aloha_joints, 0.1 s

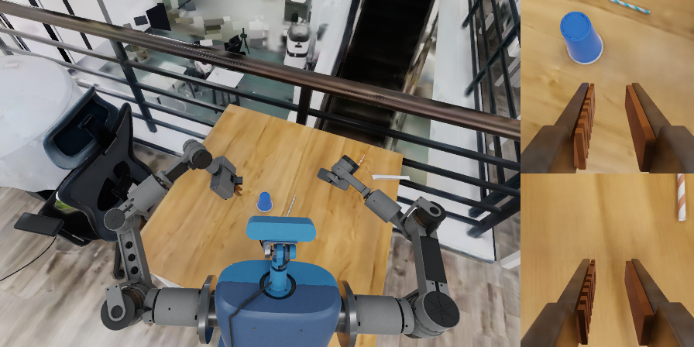R joints 26 81 -49 55 73 74, 604 -276 50, 53 -23 -82, -46 -88 -5, 17. L joints -49 69 -67 -123 84 41, 439 144 194, 0 -46 -89, -100 0 0, 17. Camera -121 35 1138, 57 2 -82, 4 -100 0
[-0.860, 1.205, -1.165, -2.152, 1.465, 0.716, 0.26, 0.449, 1.408, -0.864, 0.968, 1.278, 1.296, 0.25]

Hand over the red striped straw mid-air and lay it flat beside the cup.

[-0.860, 1.205, -1.165, -2.152, 1.465, 0.716, 0.27, 0.445, 1.393, -0.717, 0.974, 1.211, 1.186, 0.26]
